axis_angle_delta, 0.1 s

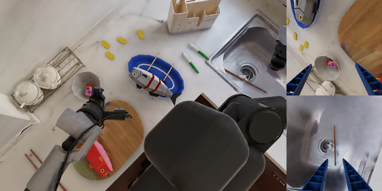R -18 -616 268, -20 -5 -98, -26 97 0, 34. L 380 38 315, 26 -36 -90, -56 70 -44, 99. Camera 141 30 1240, 15 -15 -98, -70 -71 0

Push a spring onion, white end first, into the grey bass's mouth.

right position: 0.0 0.0 0.0; gripper: 3.4
left position: -2.7 3.9 -1.0; rotation: 0.56 -0.08 -0.82 17.6
